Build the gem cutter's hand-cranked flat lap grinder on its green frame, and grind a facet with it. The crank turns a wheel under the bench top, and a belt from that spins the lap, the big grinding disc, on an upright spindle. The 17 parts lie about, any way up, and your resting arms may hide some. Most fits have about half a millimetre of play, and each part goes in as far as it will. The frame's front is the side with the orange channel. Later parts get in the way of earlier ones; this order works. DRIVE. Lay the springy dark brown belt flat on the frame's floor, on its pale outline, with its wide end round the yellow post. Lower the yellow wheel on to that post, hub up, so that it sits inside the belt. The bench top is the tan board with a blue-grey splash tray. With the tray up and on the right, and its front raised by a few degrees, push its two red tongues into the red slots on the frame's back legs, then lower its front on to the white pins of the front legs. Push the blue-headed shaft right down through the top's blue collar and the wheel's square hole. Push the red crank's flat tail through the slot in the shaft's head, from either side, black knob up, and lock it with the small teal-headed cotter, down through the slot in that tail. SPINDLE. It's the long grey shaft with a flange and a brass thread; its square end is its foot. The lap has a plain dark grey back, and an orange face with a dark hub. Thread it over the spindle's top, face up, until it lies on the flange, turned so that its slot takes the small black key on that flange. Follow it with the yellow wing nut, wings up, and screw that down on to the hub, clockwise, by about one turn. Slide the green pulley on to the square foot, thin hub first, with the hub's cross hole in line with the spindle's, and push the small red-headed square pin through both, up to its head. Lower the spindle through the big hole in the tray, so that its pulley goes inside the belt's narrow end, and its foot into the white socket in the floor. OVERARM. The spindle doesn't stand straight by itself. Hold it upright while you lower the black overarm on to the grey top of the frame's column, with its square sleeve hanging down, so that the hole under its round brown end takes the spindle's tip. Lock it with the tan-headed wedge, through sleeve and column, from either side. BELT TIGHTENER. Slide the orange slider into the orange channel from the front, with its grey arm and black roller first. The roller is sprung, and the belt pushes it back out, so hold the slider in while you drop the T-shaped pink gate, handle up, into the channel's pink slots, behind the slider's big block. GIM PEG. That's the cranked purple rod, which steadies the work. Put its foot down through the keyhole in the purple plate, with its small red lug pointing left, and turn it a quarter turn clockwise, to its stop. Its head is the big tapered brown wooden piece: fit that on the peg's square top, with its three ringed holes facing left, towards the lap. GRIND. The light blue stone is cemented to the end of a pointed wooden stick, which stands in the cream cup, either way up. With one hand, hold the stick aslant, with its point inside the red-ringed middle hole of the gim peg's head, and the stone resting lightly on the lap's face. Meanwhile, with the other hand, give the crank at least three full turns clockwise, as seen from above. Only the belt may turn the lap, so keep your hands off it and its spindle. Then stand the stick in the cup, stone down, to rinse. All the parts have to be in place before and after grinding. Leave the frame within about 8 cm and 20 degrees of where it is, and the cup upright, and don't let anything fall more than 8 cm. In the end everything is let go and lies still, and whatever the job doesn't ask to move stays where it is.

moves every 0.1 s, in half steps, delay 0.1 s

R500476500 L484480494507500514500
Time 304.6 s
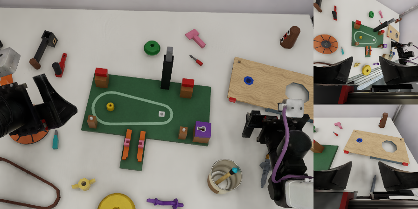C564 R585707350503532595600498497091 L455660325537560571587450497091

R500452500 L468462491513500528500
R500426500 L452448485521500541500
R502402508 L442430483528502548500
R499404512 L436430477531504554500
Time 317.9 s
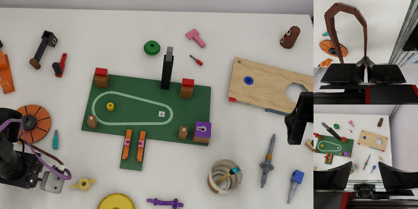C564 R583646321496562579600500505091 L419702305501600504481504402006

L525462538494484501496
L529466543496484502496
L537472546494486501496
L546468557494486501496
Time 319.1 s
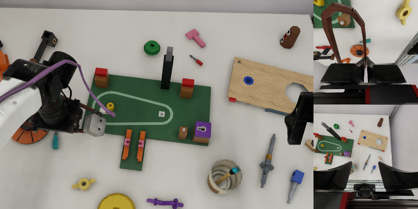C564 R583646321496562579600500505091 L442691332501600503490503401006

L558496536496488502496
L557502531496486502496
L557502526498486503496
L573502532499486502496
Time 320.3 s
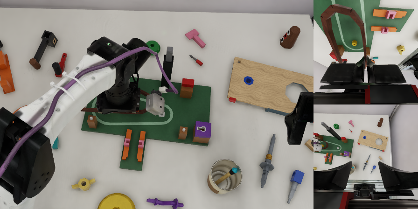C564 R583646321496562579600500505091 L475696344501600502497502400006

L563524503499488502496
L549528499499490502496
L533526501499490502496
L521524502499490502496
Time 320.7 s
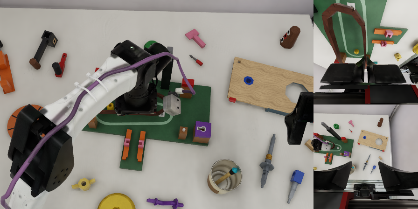C564 R583646321496562579600500505091 L485701344500600501499501400006

L520522506500490500496
L519518508500492500496
L519516508503494499496
L519516508503494499496
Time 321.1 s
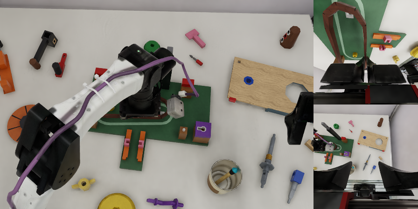C564 R583646321496562579600500505091 L486703343499600500501500400006

L519516508504494498496
L519518511504494498496
L517516511504494498496
L512514511
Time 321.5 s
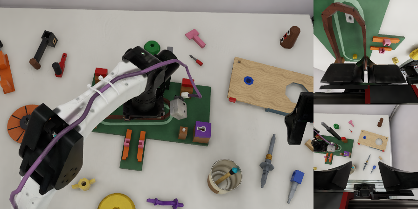C564 R583646321496562579600500505091 L488704343499600500501500400006

L508510510
L508508510
L506506509
L506506509
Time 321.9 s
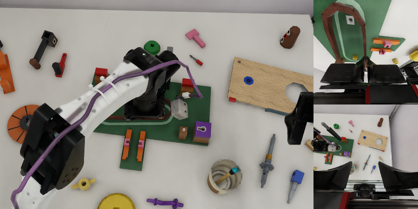C564 R583646321496562579600500505091 L489705343500600501502501400006

L504506508
L504504508
L503500507
L501496506
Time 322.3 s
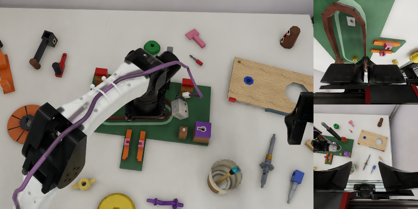C564 R583646321496562579600500505091 L489707343500600501503501400006

L501496503
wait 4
L498504499496500499496
L496510499494498498496
L496520499
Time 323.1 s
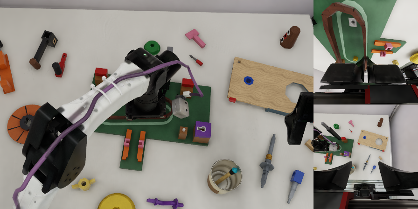C564 R583646321496562579600500505091 L490706344501600502504502400006

L496530495494500501496
L497534493
L496532492493500500496
L492536490492500502496
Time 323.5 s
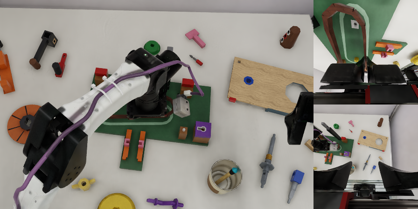C564 R583646321496562579600500505091 L490708345501600503504503400006

L493538488492500502496
L493540488492500502496
L493542488492500502496
L493536488492500502496
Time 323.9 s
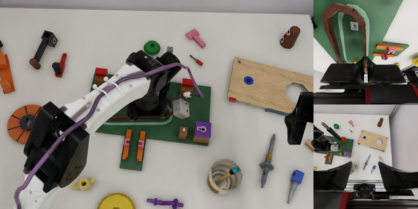C564 R583646321496562579600500505091 L490710345501600503504503400006

L493530488492500502496
L492524487492500502496
L492520487492500502496
L492520487492500502496
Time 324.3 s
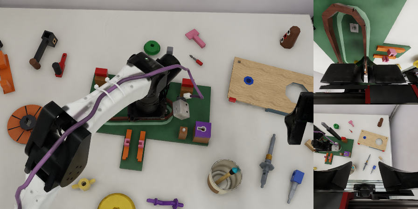C564 R583646321496562579600500505091 L491711345501600503504502400006

L490520486492500502496
L492518487492500502496
L494514491
L498506496
hold
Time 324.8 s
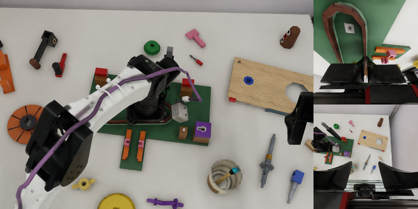C564 R583646321496562579600500505091 L490714344500600499504499400006

hold
hold
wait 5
L500498500503500499514
L500498500503500499512
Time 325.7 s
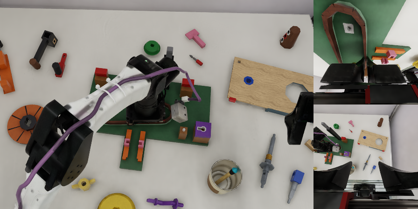C564 R583646321496562579600500505091 L490714343500600499504499400006

L500496500502500501510
L502492504
L502492504
L502492504
L502488504
L502486504
L501486506
L501486506
L503486507
L503486507
L503486507
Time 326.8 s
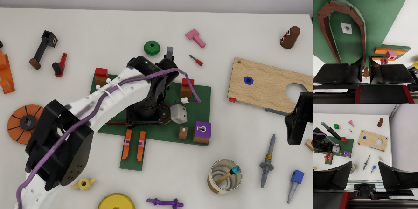C564 R583646321496562579600500505091 L489715343500600498504498400017

L502488504
L501490503
L500492500
L498494499
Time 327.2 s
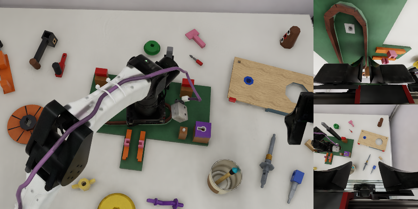C564 R583646321496562579600500505091 L490714344500600500504500400017

L498496499
hold
hold
hold
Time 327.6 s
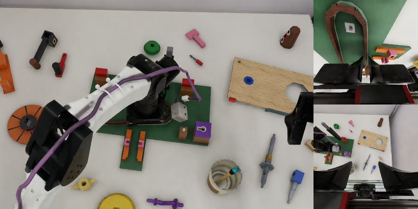C564 R583646321496562579600500505091 L489713344500600499504499400017

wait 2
L500476500
L502454501
L506434473501490498540
L509424443501480498540
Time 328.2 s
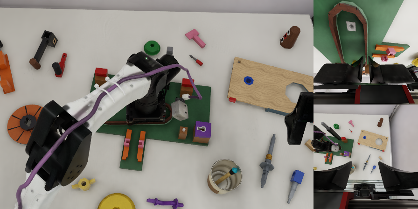C564 R583646321496562579600500505091 L490710344500600500504500400022

L504436414497468501540
L505452395494462501537
L504476397492462504532
L496494398492458504519
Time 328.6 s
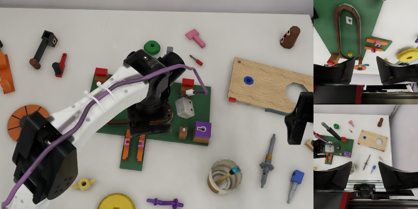C564 R583646321496562579600500505091 L492697333503600503517503402090

L495500400492454504500
L495502407493456503500
L497496411497456501500
L497498411500454500500
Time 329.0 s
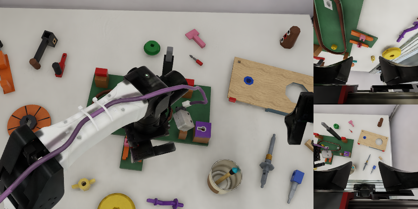C564 R583646321496562579600500505091 L491695320500600500532500405091

L495504417500456500500
L496510416501456498500
L493514416501454498500
L492518425499458497500
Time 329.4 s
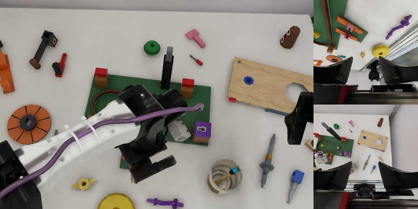C564 R583646321496562579600500505091 L489692306499600501549501413091

L491520424499456497500
L492522430501456498500
L489526430500458500500
L496524452500468500500
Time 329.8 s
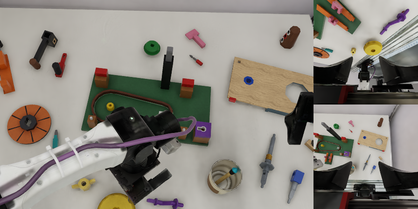C564 R583646321496562579600500505091 L486692294500600501564501423091

L497528464500472500500
L497534472498474499500
L495538468498478499500
L496534471498480499500
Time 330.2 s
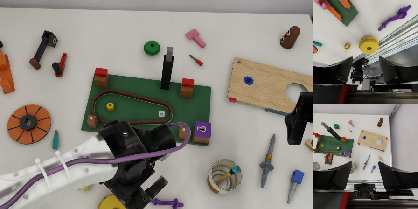C564 R583646321496562579600500505091 L484694287499600501573501432091

L501528477500484500500
L502528479500486500500
L501530481500488500500
L497530479499488502500
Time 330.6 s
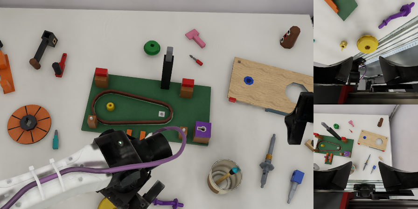C564 R583646321496562579600500505091 L484695284500600502577501437091

L499528480500488500500
L502524487500490500500
L501524491499492502500
L503522495
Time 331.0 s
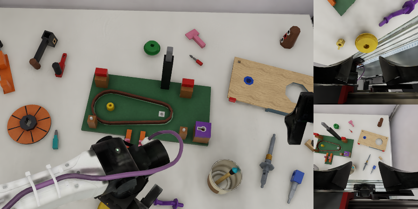C564 R583646321496562579600500505091 L483696282500600502580501439091

L502522497
L502522497
L502522497
L501520496
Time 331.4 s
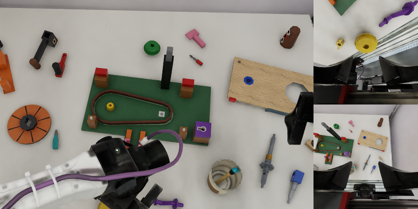C564 R583646321496562579600500505091 L483696282501600502581501441091

L499516497
L501512498
L500508500
L500506500
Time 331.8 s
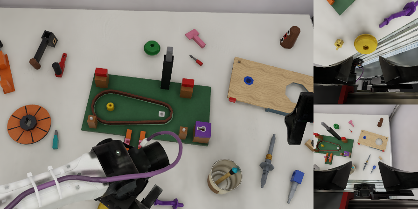C564 R583646321496562579600500505091 L484698281501600502581501441091

L498504499
hold
hold
hold
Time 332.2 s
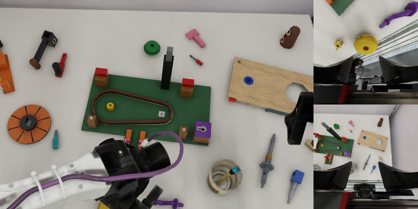C564 R583646321496562579600500505091 L484699281500600502581501441091

L499510502500488500500
L498520503500474500500
L499530504500462500500
L503534507500456500500
L508534510501464498500
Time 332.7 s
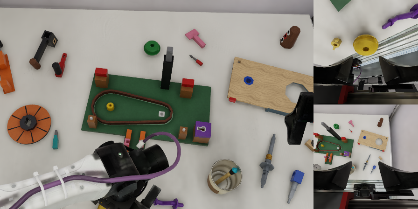C564 R583646321496562579600500505091 L483701280498600501586502449091

L507532512501474498500
L507528512502482497500
L505518511502488497500
L505514511502492497500
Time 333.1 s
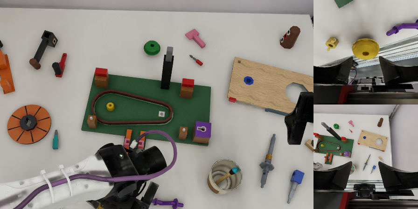C564 R583646321496562579600500505091 L484707280498600501591502459091

L503514509502494497500
L502518508
L500520507
L502518508
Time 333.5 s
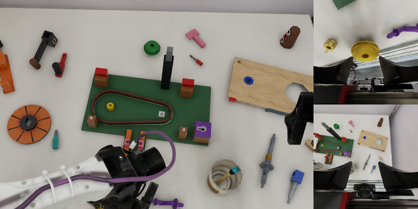C564 R583646321496562579600500505091 L484709280499600501592502460091

L502512508
L501506510
L501502510
L499502509
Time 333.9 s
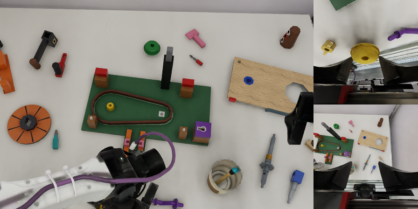C564 R583646321496562579600500505091 L484710281499600501592502460091

L500502507
L500500507
L498500506
L498500503
hold
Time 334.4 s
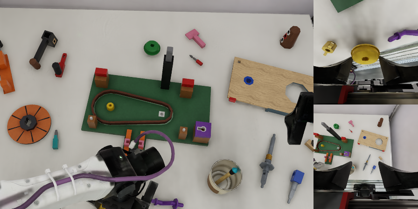C564 R583646321496562579600500505091 L484710282499600502592501462091

hold
hold
L500500500499500502460
L500500500500500500460
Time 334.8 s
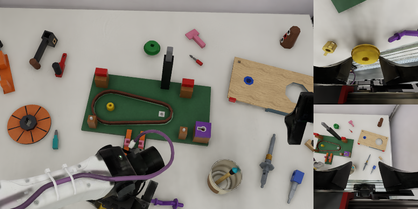C564 R583646321496562579600500505091 L485710282499600502592501462088

L500500500500500500460
L500500500500500500460
L500500500500500500460
hold
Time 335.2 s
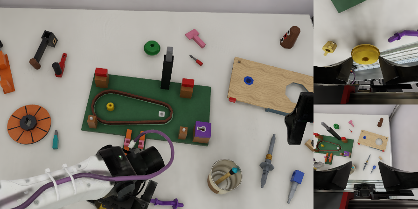C564 R582646321496562579600500505091 L484710282499600502592501462088

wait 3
R476486503496494514500 L510476507503504495490
R452474507494488527500 L520454513508508488490
R432464508491484539500 L540442529516518477490
R420464504488482547500 L562430544522524464490
R417470495483482551500 L574426552530532455490
R416474489479480553500 L580426556535534451490
